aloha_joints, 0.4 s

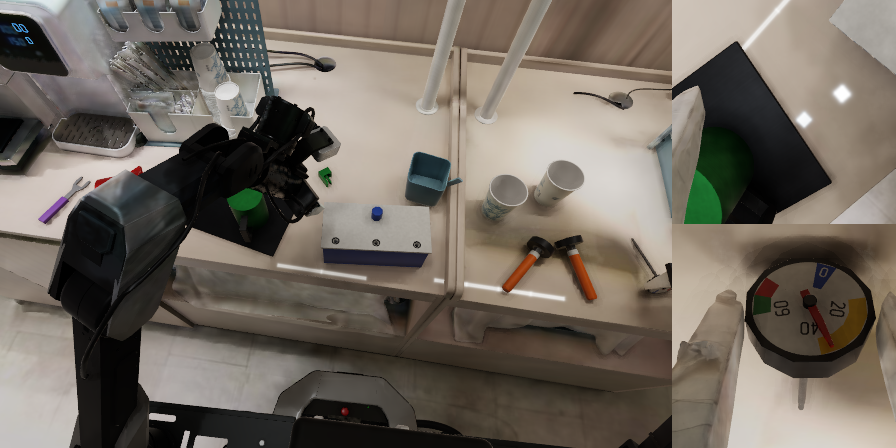R joints -36 141 -112 56 4 136, 369 -579 31, 10 2 -99, -12 99 1, 50. L joints -25 123 -103 39 -2 24, 434 122 170, 40 -23 -89, -73 -67 -16, 85. Camera 69 30 762, 45 4 -89, 10 -100 0
[-0.435, 2.141, -1.800, 0.677, -0.043, 0.416, 0.87, -0.626, 2.468, -1.958, 0.980, 0.065, 2.366, 0.51]

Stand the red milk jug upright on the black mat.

[-0.329, 2.139, -1.849, 0.789, -0.026, 0.564, 0.88, -0.615, 2.411, -2.024, 1.075, 0.059, 2.319, 0.07]
